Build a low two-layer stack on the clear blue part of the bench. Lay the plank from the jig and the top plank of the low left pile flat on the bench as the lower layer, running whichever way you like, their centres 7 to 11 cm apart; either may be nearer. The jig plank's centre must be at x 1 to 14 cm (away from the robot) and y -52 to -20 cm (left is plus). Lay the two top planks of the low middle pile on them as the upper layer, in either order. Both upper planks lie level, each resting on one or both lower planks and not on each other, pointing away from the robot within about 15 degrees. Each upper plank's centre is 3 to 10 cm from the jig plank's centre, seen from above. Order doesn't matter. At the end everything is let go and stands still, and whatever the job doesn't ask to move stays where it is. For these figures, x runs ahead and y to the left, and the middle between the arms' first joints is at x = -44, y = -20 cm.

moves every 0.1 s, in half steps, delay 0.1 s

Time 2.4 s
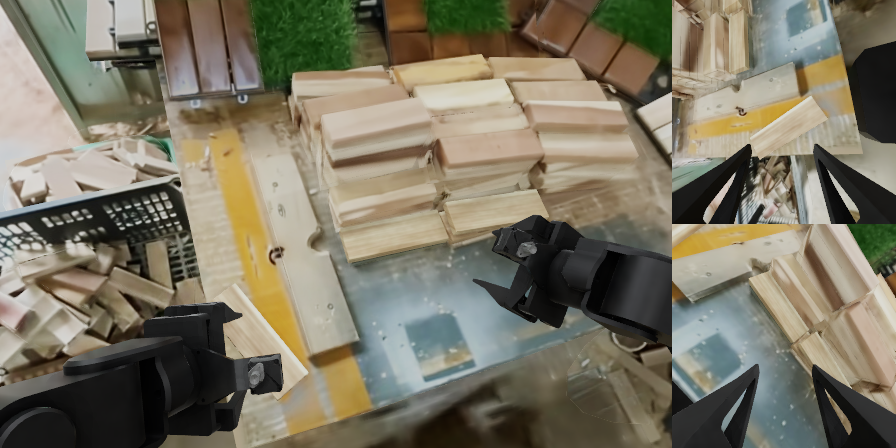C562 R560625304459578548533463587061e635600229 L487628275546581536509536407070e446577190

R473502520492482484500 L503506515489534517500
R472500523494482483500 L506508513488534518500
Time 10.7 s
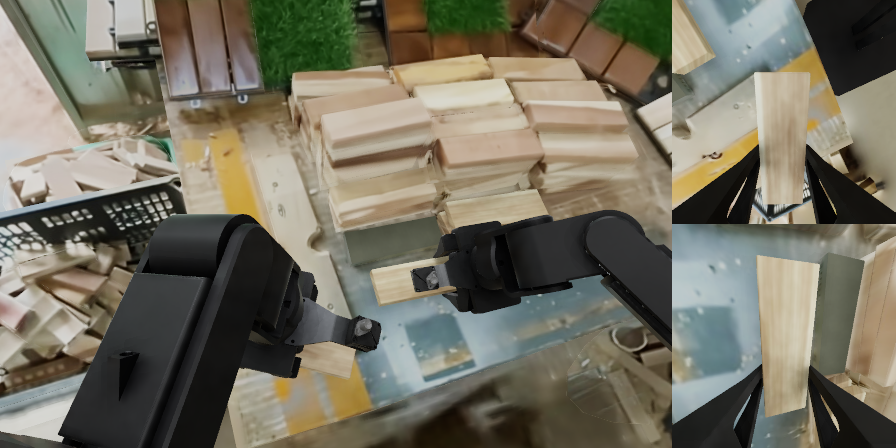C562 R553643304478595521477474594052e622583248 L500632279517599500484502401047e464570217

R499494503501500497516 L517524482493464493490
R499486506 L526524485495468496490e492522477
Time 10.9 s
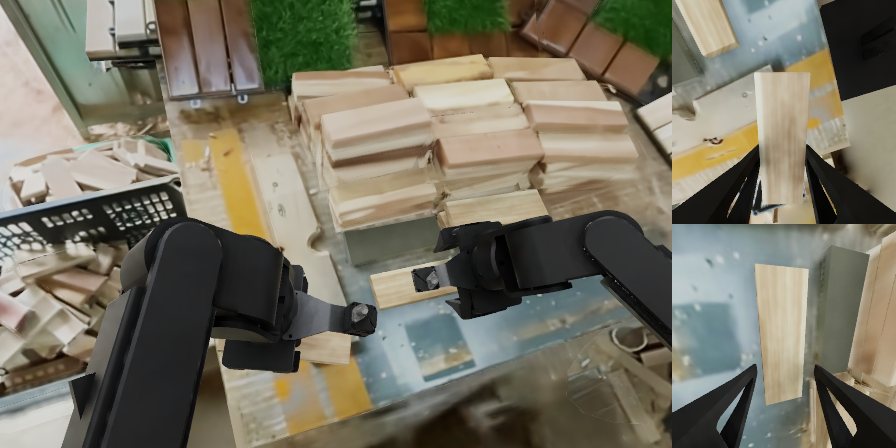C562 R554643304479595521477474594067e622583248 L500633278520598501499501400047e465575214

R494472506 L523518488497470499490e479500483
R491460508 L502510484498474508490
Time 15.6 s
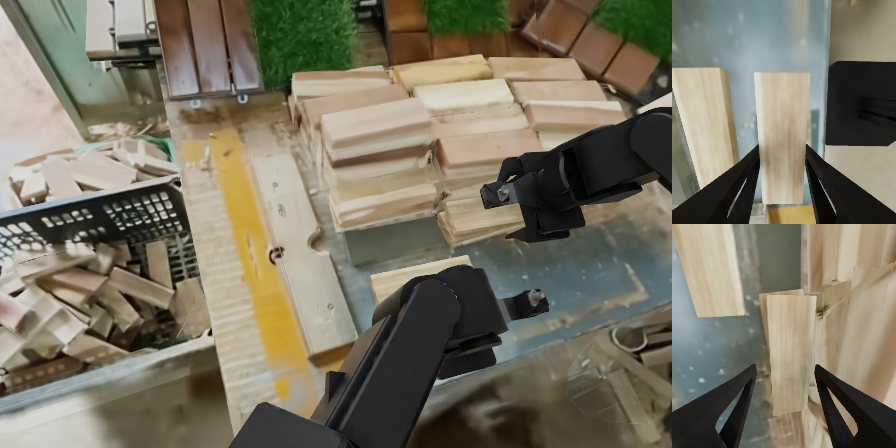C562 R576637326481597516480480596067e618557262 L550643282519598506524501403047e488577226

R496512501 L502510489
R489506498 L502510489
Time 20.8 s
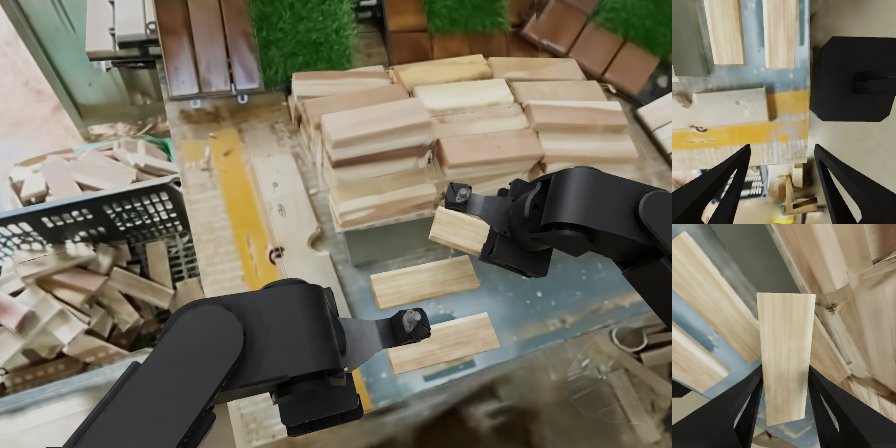C562 R566633312496597523537480591048e624586246 L506623268519598505524500403071e449560209

R454500473502520503490 L433490481
R458500472501522502490e475518488 L433486481
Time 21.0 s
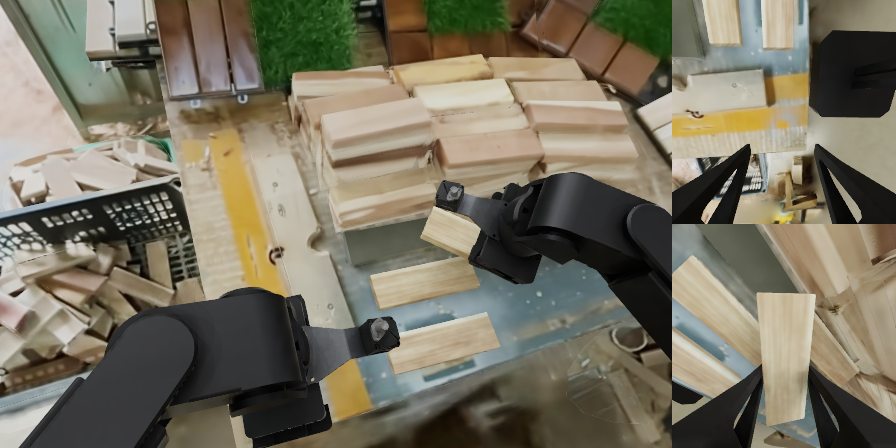C562 R563633309498597523548480586048e622589244 L498623265519598504523499403071e445558205

R458498475501520502490e476512492 L435486485
R454496473503522501490 L444486491
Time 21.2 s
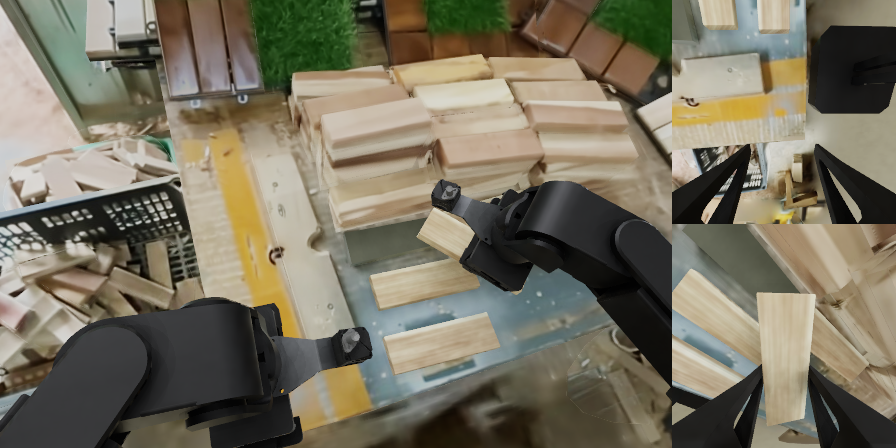C562 R562633308500597524553480582048e620590243 L493622263519598504524499403071e443556202

R447500466501530502490 L455488493
R439506458499530503490 L473492499
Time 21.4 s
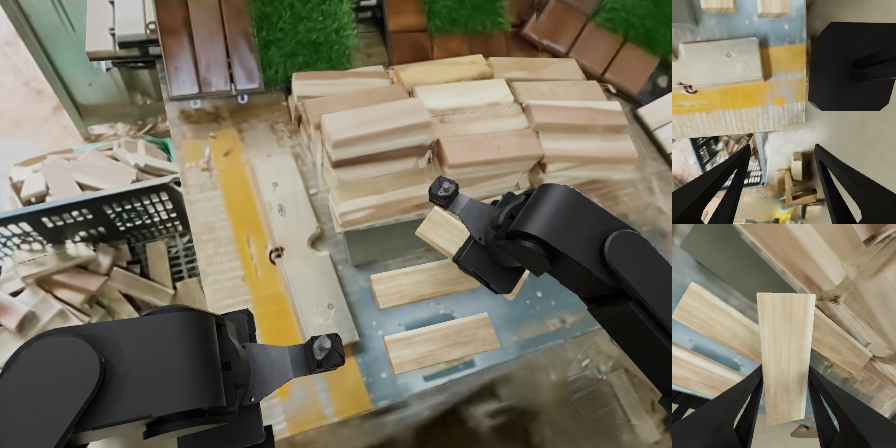C562 R559634306504597524563479575048e617592242 L489621262520598504523499403071e441555200

R441502460499532503490 L483496504
R449498466501534502490 L496496505
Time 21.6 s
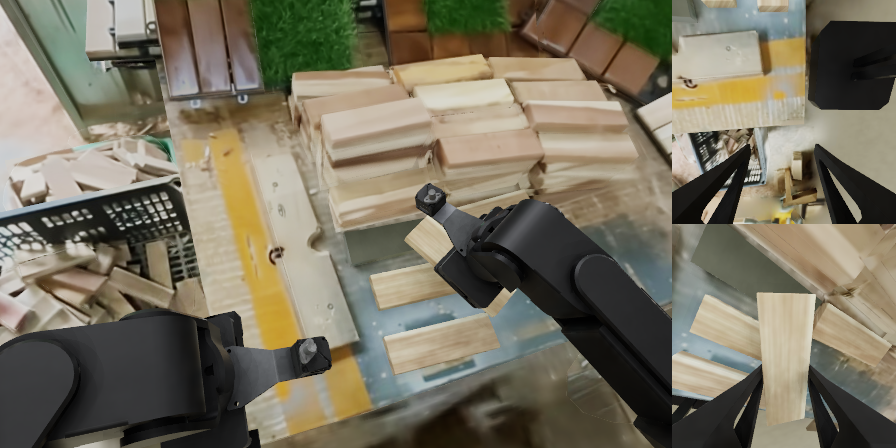C562 R555634302506597522573480565048e613594240 L488621262519598504524499403071e440555199

R449498466503532501490 L499496506
R455496472504528495490e479438556 L497496507
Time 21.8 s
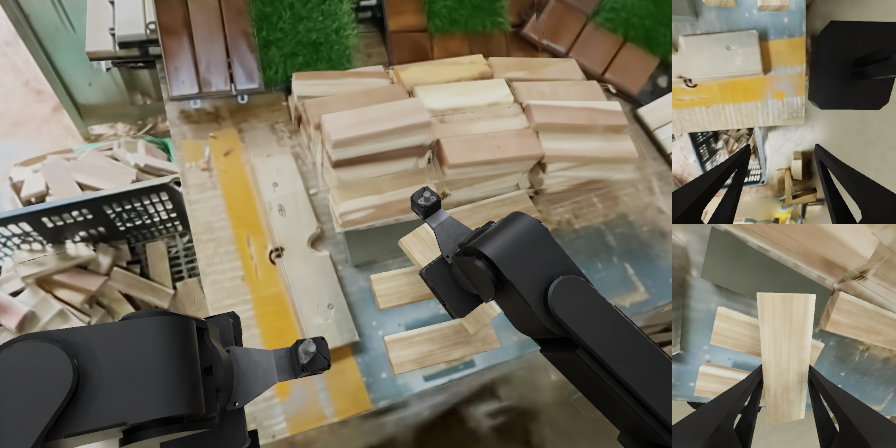C562 R548638294506598517582485555048e611592242 L488621262519598504524499403071e440555199

R472478497509530492490 L496496505
R472484497508532495490 L498498504
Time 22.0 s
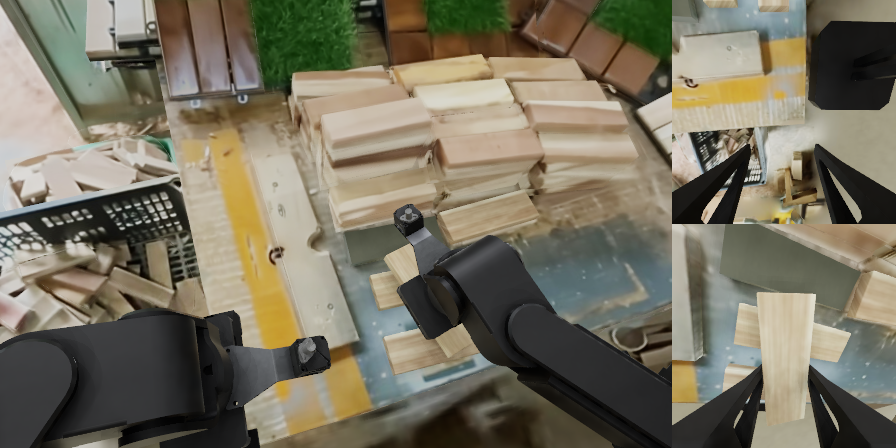C562 R546636293509598519589483543048e609587246 L488620262519598504524500403071e440554199

R467500486506534494490
R465516480501526497490
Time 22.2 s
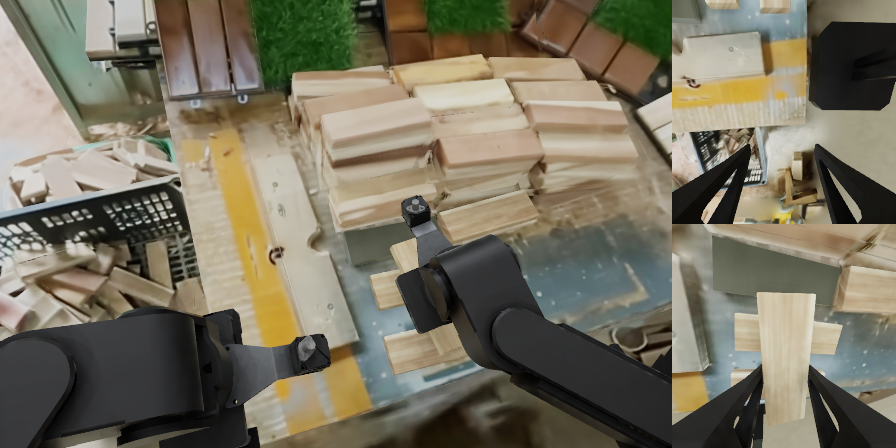C562 R547637292514597518594481528048e605584248 L488620262520598505524500403071e440554199

R455514482503514498490
R470518494503510498490e458484506
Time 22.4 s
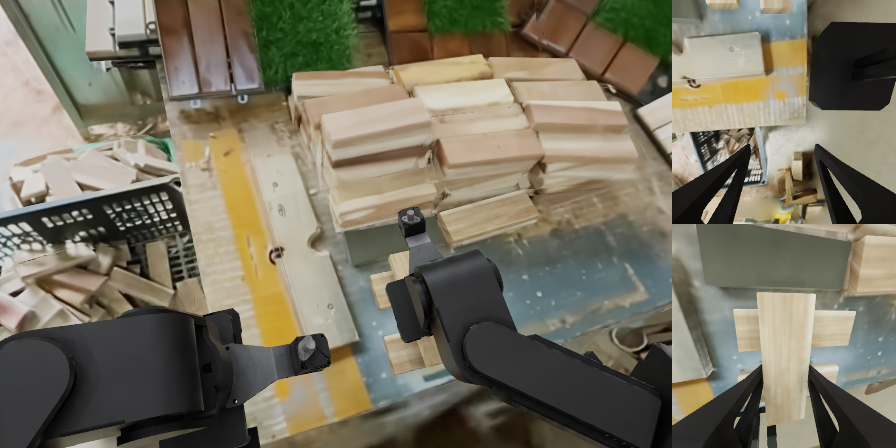C562 R542640289514597517596482523048e600584248 L488620262520598505524500403071e440554199

R488526500e475482509
R501512509503498493490
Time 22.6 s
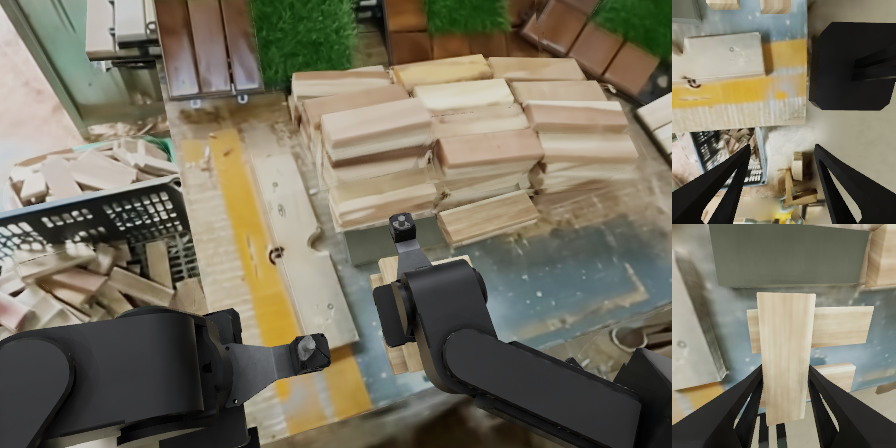C562 R541642288515598516596482522049e599583248 L488620262520598505524500403071e440554199

R500502512
R498502508
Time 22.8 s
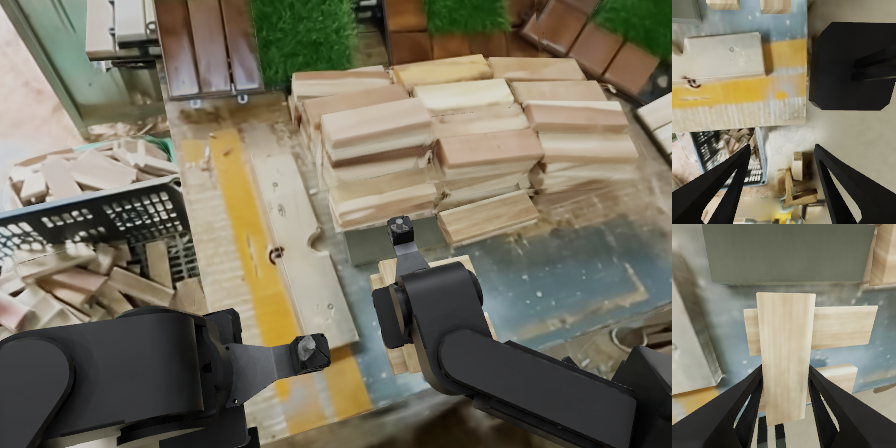C562 R541642289515597517596481522049e599583249 L488620262520598505524500403071e440554199

R500502507e491486508
R500500507502502496515e492480513
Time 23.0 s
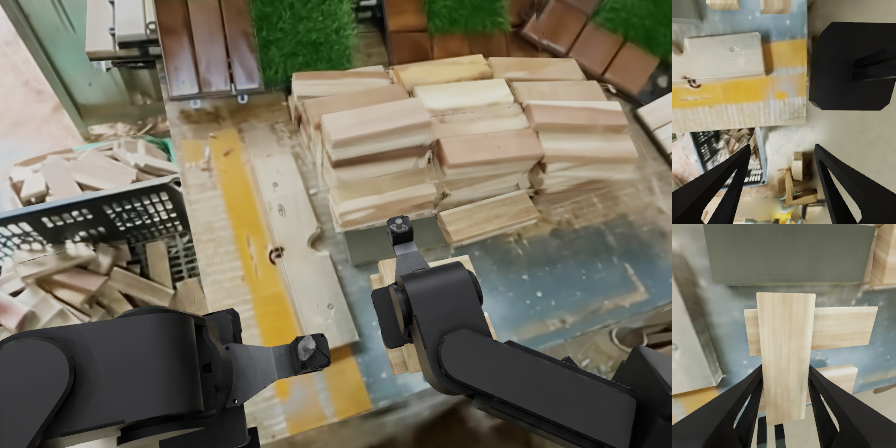C562 R541642289514597517596482522049e599582249 L488620262520598505524500403071e440554199

R501498504501500494515
R498484508501500497512
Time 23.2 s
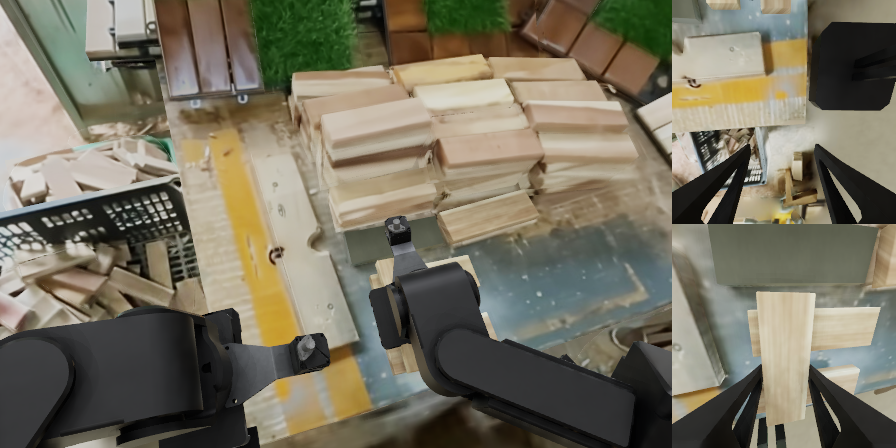C562 R541643289516597517596481522060e598581250 L488620262520598505524500403071e440554199

R498470516
R491450520506492501505e503448534
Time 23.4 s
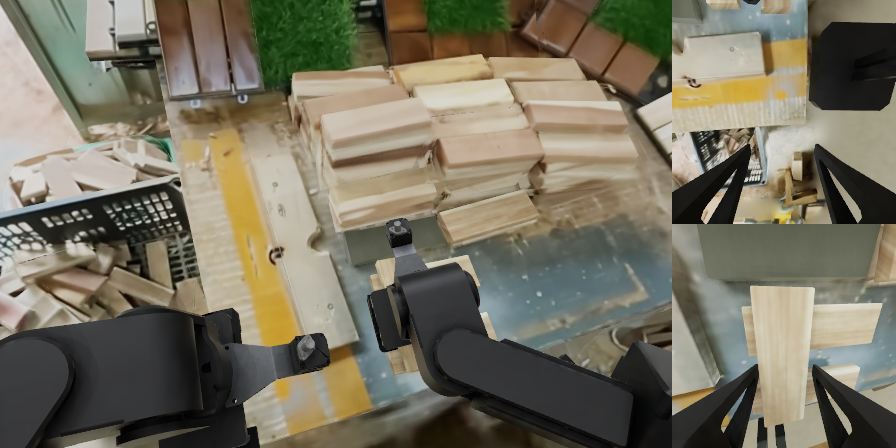C562 R541642288516598514596481523062e598579251 L488620262520598505524500403071e440554199

R488438518507482500505e510436541
R506434532511468498500
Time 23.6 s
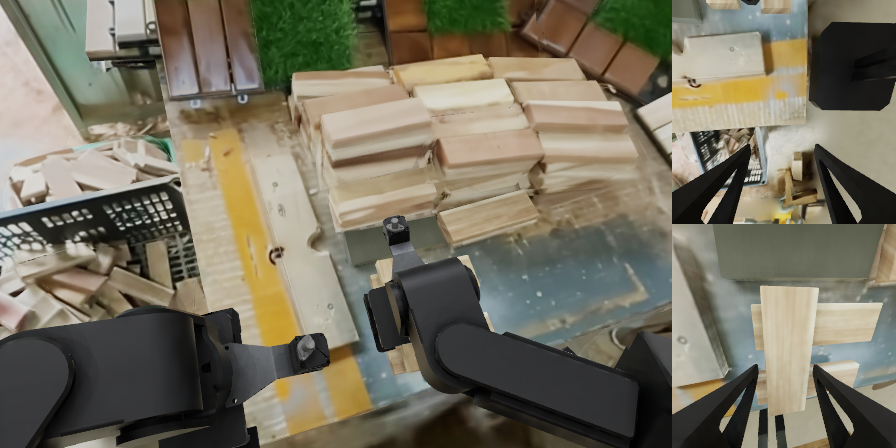C562 R539638288515598516594481528065e599576253 L488620262520598505524500403071e440554199

R521448536507462500500
R536468536504464499500
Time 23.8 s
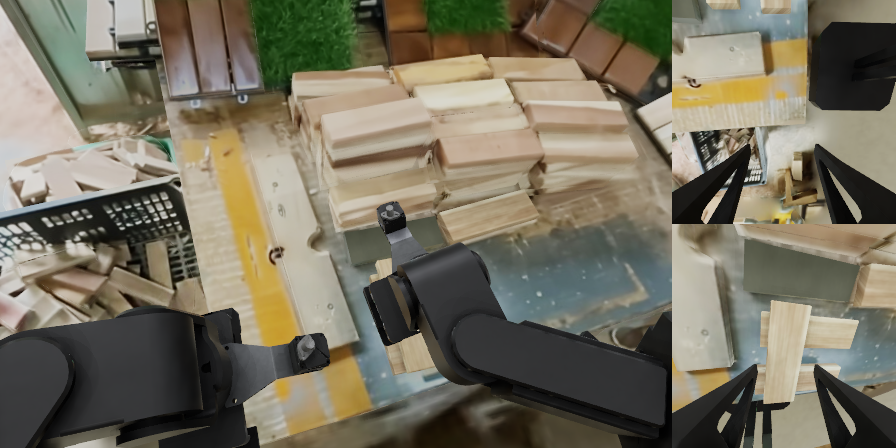C562 R541633292513597519589481540065e603572256 L488620262520598505524500403071e440554199

R537476538506464501500e557446530
R535476539504462502500e552440528
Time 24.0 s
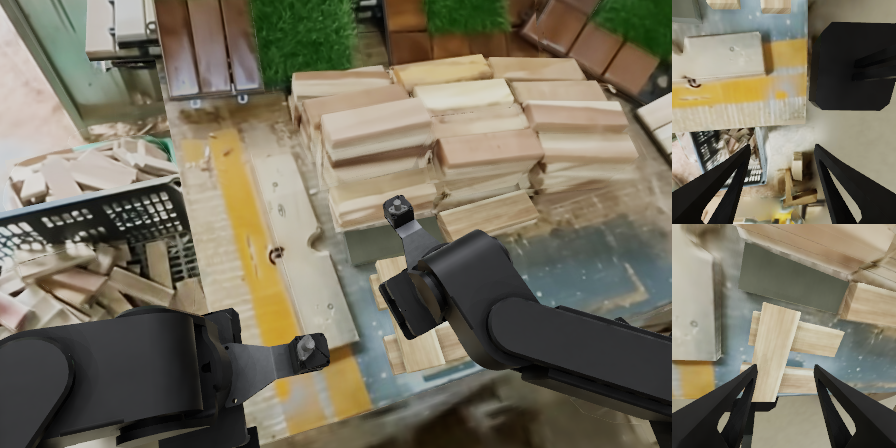C562 R545633295508598520581482556065e610567259 L488620262520598505524500403071e440554199

R540468548508460497500
R541474545506466498500
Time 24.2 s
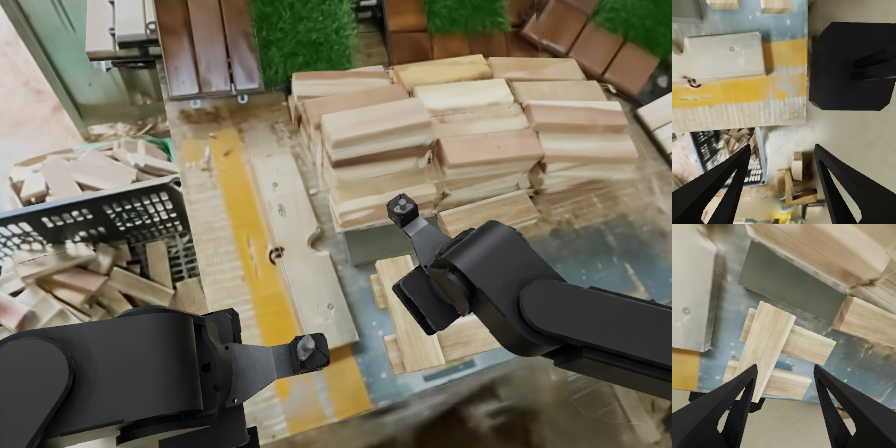C562 R548631298506597523574481564065e614564260 L488620262520598505524500403071e440554199

R539482539504466499500
R538482537503464501500
